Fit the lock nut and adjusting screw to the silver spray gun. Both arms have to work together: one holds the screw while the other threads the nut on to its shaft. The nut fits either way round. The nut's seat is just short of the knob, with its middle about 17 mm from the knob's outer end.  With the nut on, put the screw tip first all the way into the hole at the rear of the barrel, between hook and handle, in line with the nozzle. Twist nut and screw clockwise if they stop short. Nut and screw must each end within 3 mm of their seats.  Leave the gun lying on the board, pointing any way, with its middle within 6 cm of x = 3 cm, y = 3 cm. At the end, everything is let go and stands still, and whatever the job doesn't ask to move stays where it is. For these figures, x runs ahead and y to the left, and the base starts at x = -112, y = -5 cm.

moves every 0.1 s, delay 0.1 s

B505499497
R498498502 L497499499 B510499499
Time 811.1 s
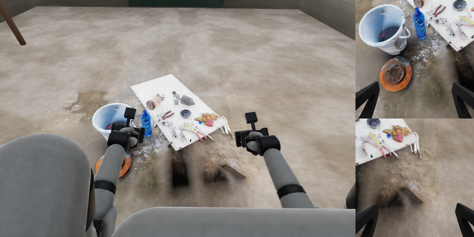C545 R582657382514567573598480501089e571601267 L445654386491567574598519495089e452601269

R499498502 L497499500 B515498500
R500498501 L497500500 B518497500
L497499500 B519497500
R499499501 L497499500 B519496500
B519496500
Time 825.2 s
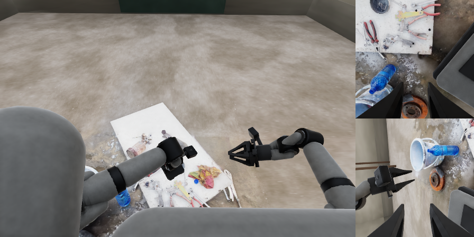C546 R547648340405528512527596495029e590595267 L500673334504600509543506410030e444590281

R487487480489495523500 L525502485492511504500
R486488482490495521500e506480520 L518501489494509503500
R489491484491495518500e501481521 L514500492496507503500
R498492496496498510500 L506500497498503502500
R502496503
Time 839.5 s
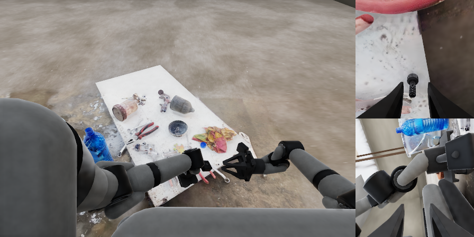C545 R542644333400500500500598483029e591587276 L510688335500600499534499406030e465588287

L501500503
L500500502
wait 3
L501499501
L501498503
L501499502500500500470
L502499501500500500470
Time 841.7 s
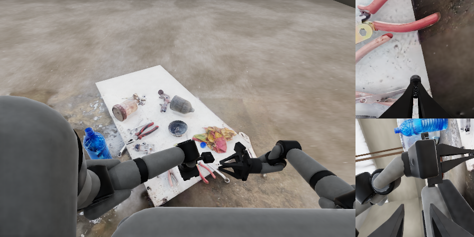C545 R537644334400500501499599483029e590589275 L514673339524597503531495405005e451586284

R479502498 L484481492499501473495
R480501500 L486482489499502472495
R477500500 L485482490499501472495
R476502498 L482483490499501473495
R477501499e494505499 L482483490499502472495
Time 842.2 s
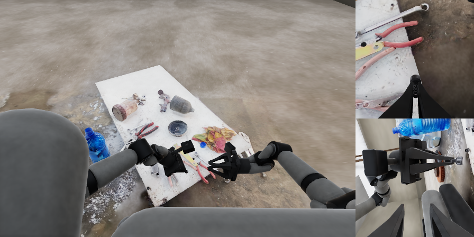C545 R527646333400501500501599483029e587591274 L507661338568574503523483404005e431584271

R478500500e495503501 L482482489499502472495
R481502500 L481484491499501472495
R484501501 L483484490499501472495
R484500501 L486481491499501471495
R486501499 L500481493500501471495
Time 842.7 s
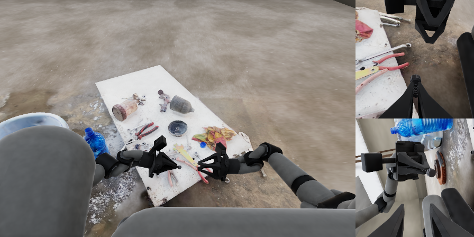C545 R518646333400501500501598483029e584593274 L499649334595532500509475404005e428587262

R488500500e500500501 L513482496501501471495
R490499501e501498502 L525487497500501477495
R492501500 L527493498500501485495
R497502501 L515496501501500493495
R498501501 L505497502501500497495
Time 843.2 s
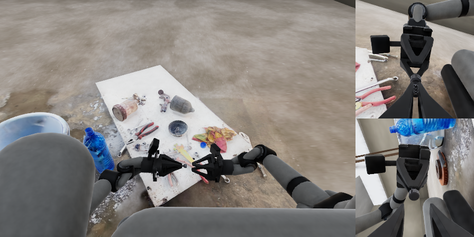C545 R514646332400500500500598482029e582594274 L507644333600501499499474403005e436594260

hold
hold
hold
hold
hold
hold
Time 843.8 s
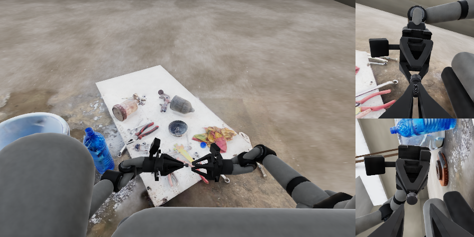C545 R514646333400500501500598483029e582594275 L507644333600500499499474403005e437595261

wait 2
R497497502
R493494504
R490494503
R491496501
R494499499
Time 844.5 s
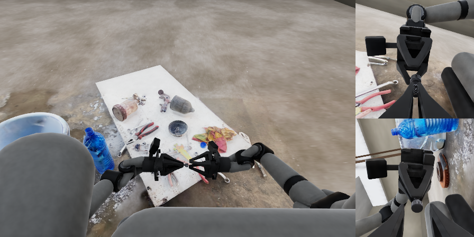C545 R511644334400500501500599483029e581594275 L507644333600500499499474403005e437595261

R497500499e503498502
Re505497502
R501502499
R503501500
R503501500
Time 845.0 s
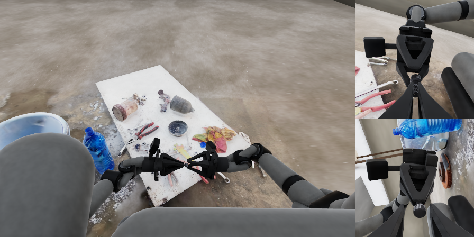C545 R510643334400499501499598482029e581594275 L507644333600500499499474403005e437595261

R502502500
R501501500
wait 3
R498500498
R496500496
R494500495
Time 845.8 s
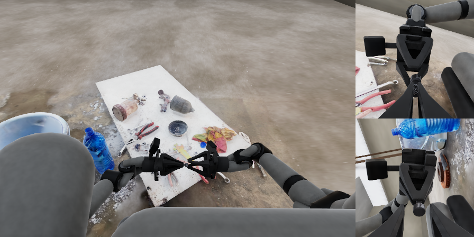C545 R509643334400500501500599484029e581594275 L507644333600500499499474403005e437595261

R496503495
R498503497
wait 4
R500502499
R500504499
R500504499499500500470
